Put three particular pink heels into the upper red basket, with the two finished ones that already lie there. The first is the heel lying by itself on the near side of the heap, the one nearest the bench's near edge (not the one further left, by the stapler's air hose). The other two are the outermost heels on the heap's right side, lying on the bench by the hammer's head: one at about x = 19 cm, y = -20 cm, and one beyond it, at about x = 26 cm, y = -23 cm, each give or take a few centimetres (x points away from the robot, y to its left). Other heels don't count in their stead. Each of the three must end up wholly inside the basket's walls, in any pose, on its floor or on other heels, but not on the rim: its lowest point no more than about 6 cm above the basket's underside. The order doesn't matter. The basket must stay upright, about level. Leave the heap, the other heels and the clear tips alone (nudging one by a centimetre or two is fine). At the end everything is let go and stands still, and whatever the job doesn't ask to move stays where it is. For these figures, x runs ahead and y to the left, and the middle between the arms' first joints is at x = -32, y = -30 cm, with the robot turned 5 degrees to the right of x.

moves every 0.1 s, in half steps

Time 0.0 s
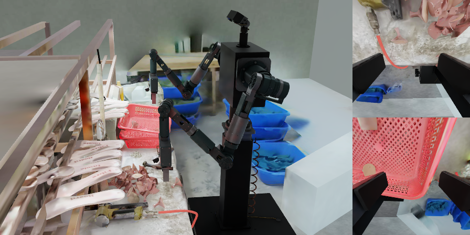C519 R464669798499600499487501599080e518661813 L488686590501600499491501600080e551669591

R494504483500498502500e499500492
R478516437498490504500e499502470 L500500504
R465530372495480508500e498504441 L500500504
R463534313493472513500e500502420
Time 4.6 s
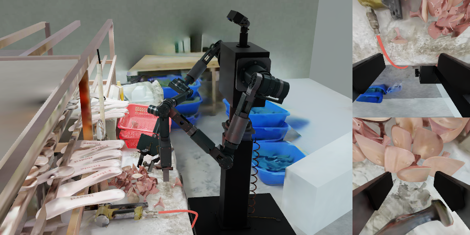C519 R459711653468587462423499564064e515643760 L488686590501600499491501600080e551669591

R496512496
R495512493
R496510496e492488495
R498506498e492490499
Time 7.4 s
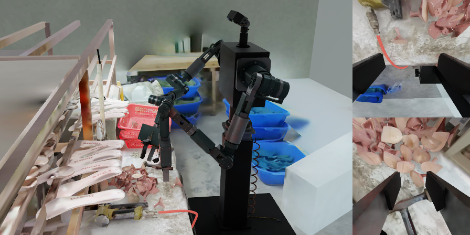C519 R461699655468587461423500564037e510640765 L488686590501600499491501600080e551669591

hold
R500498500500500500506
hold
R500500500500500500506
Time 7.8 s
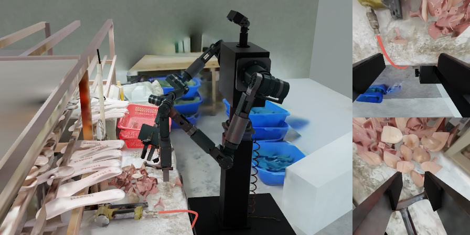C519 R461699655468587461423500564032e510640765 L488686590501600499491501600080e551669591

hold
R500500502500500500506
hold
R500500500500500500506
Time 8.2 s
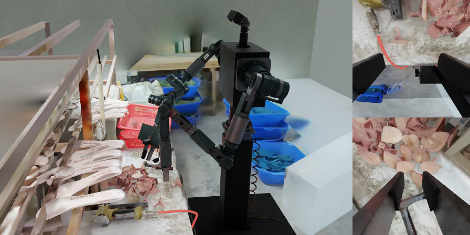C519 R461698655468587461423500564026e509640765 L488686590501600499491501600080e551669591

hold
R500502500500500500506
hold
R500500500500500500506
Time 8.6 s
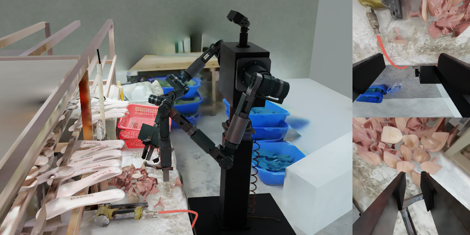C519 R461698655468587461423500564021e509640765 L488686590501600499491501600080e551669591

hold
R500500500500500500506
hold
R500500500500500500506
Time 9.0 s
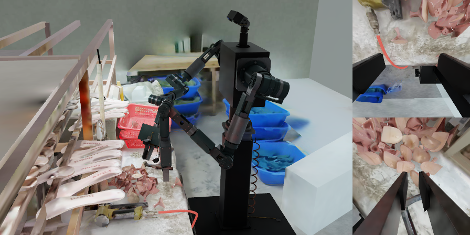C519 R461698655468587461423500564015e509640765 L488686590501600499491501600080e551669591

hold
R500500500500500500506
hold
R500500500500500500506
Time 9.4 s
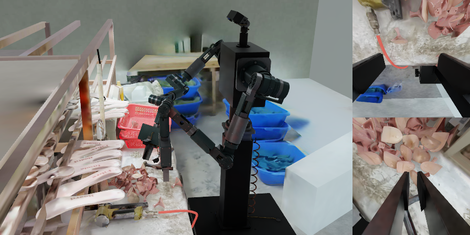C519 R461698655468587461423500564010e509640765 L488686590501600499491501600080e551669591

hold
R500500500500500500506
hold
R500500500500500500506
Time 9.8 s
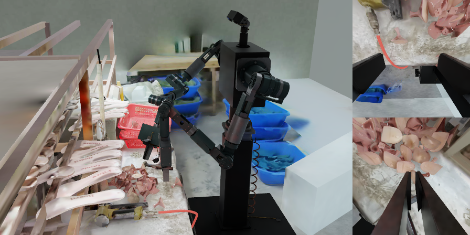C519 R461698655468587461423500564005e509640765 L488686590501600499491501600080e551669591

hold
R500500500500500500506
hold
R500500500500500500506
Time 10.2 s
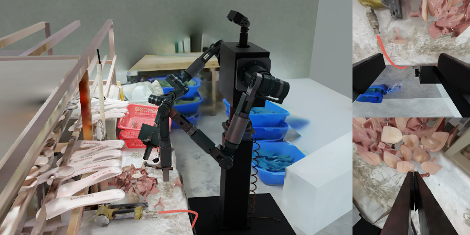C519 R461698655468587461423500564000e509640765 L488686590501600499491501600080e551669591

hold
R492500503498508500540
R483502506496514500540
R483502506496514500540
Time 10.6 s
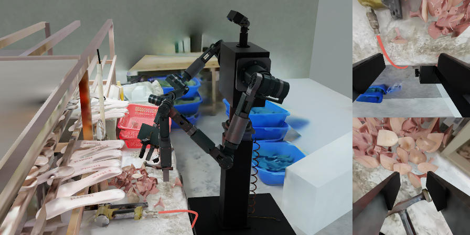C519 R460698656466586462426500567040e509640765 L488686590501600499491501600080e551669591

R485502507496512500520
R487502505496512500506
R489502505498512500500
R489502505498510500500
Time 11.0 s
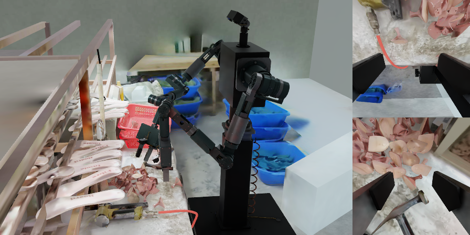C519 R456699657462585463433502574059e510640766 L488686590501600499491501600080e551669591

R490502503498508500500e492492503
R492502503498508500500e490490503
R489498505498508500500
R492500503498506500500
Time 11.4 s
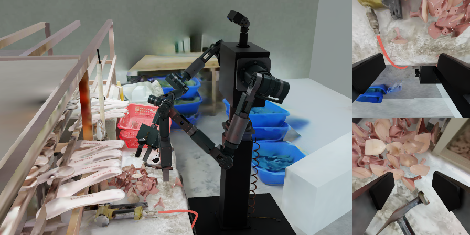C519 R455699657461585464438504578059e509640766 L488686590501600499491501600080e551669591

R494500503498504500500
R494502503498504500500
R494502503498506500500
R496500502
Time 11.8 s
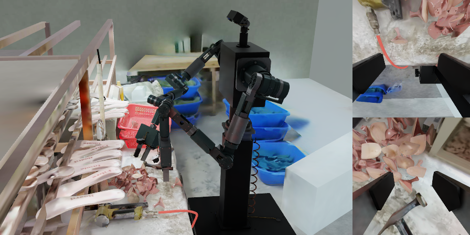C519 R453699658459584464440505580059e509640766 L488686590501600499491501600080e551669591

R496500502500504500500
R496500502
R496500502498504500500
R496500502498506500500
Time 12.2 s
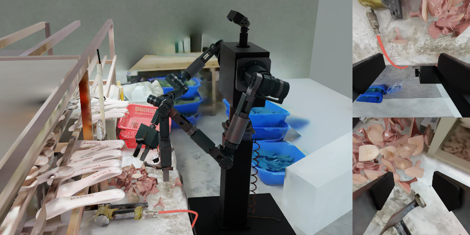C519 R452699659458584465443505582059e509639766 L488686590501600499491501600080e551669591

R496502502e492488501
R496502502500504500500e490488501
R492498503
R494500501498504500500
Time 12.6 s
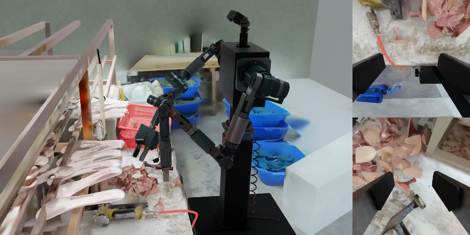C519 R451700659457584466445506583059e508638766 L488686590501600499491501600080e551669591

R496500502
R496500502498504500500
hold
hold
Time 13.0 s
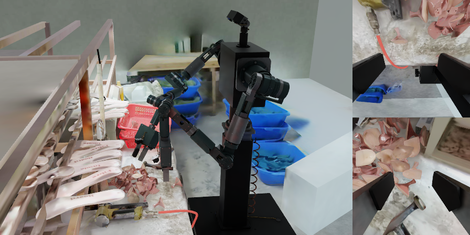C519 R451699659457583466447507584059e508638766 L488686590501600499491501600080e551669591

hold
hold
R500512500
R500524498
R500520500
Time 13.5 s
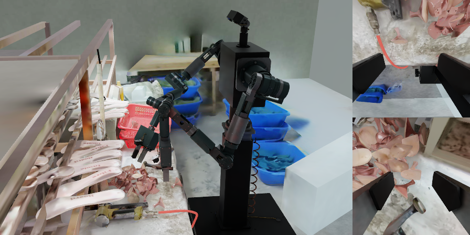C519 R450702659456583466448507585059e508639765 L488686590501600499491501600080e551669591

R498520498
R496526496502498500500
R498520498
R496518496
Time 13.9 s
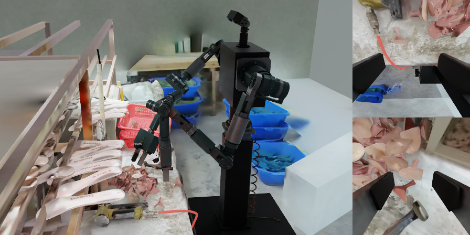C519 R449706659457583466447507584059e509639764 L488686590501600499491501600080e551669591

R493522493
R494518495
R493516493
R491520491
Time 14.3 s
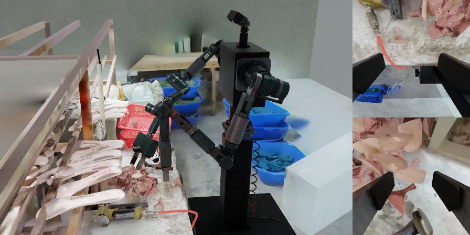C519 R448710657457584466447506584059e511638761 L488686590501600499491501600080e551669591

R495514493
R494512495
R494512495
R496510498
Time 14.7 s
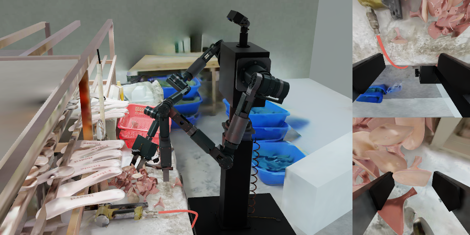C519 R447713656457584466447507584059e512637758 L488686590501600499491501600080e551669591

R496506498
R498502498500500500495
R500500498500500500495
R500500500500500500492
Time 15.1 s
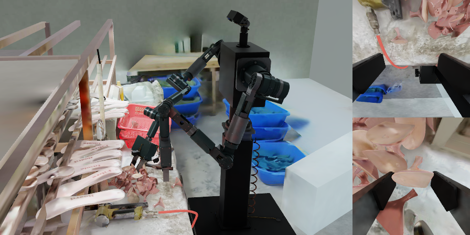C519 R446714656457584466447507584055e512637758 L488686590501600499491501600080e551669591

R500500500500500500492
R500500500500500500492
R500500500500500500492
R500500500500500500492
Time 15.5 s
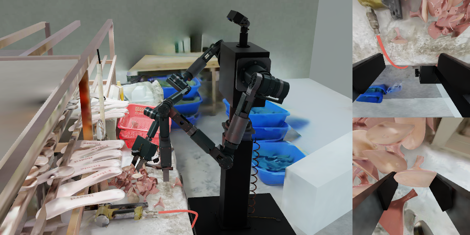C519 R446714656457584466447507584048e512637758 L488686590501600499491501600080e551669591

R500500500500500500495
R500500502500500500506
R504488504
R506476505
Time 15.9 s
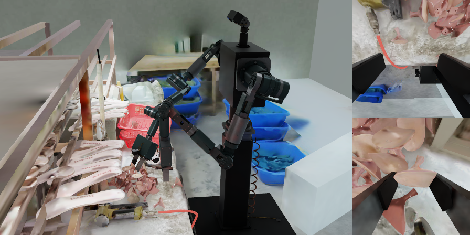C519 R447712656457584466447507584048e512637759 L488686590501600499491501600080e551669591

R506474505
R507474507
R507474507
R504482504
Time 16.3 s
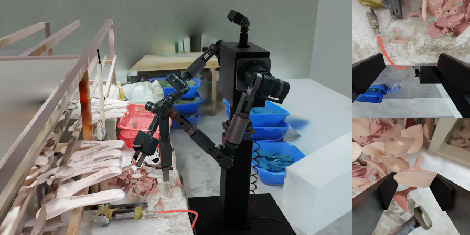C519 R448707657457584466447507584048e510638762 L488686590501600499491501600080e551669591

R504480504
R505476507
R506472505
R507474507
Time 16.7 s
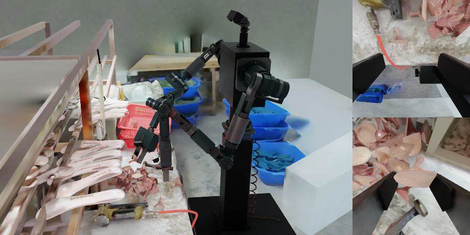C519 R450702658457584466447507584048e509638764 L488686590501600499491501600080e551669591

R507474507
R504482504
R500492502
Re494492503
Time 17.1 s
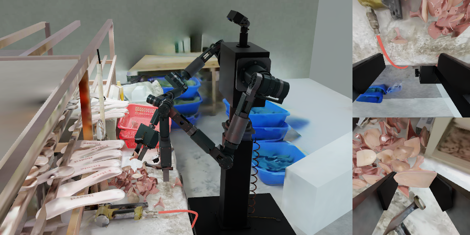C519 R451699659457584466447507584048e508638766 L488686590501600499491501600080e551669591

hold
hold
hold
hold
R500498504e497502506
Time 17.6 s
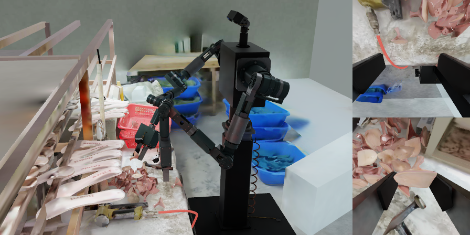C519 R451699659457584466447507584048e507637766 L488686590501600499491501600080e551669591

R498492518498500498500e494508521
R494484538497498494500e490516541
R490478557497498494500e488522561
R488470575495500493500e488526577
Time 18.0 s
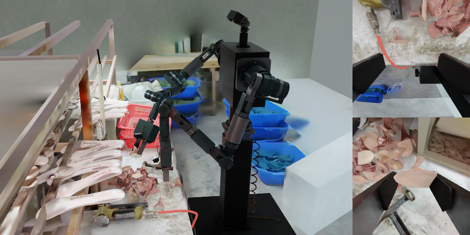C519 R449694668461584464446511584048e505640776 L488686590501600499491501600080e551669591

R491460592494498495500e489528591
R491454608496496498500e494526602
R496450616498496500500e497522606
R504446621500494502500e503518607
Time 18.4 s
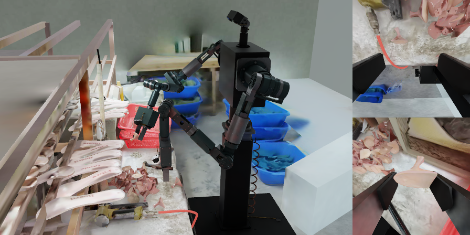C519 R449684690463584460444514581048e503645797 L488686590501600499491501600080e551669591

R512448620502492504500e507512605
R516452614503492506500e512508600
R521458605505492507500e513504588
R523466587505492507500e515500574
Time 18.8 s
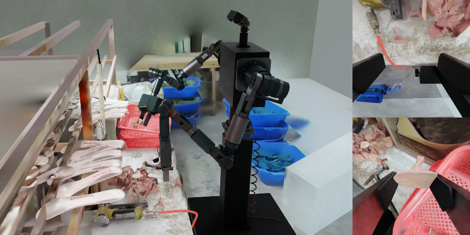C519 R453674710463584460439510578048e505647814 L488686590501600499491501600080e551669591

R520476564505494507500e512498556
R512488539504496504500e509498533
R504496517e505500515
hold
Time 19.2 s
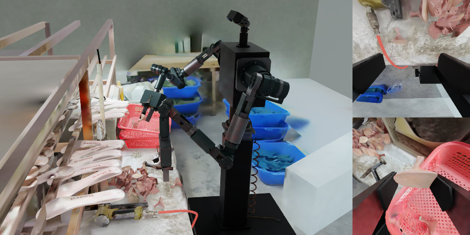C519 R456671719462584461436507577048e507646822 L488686590501600499491501600080e551669591

hold
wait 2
R499506508e505502509
R497518534498500498500e516504536
R493534570496502496500e533506572
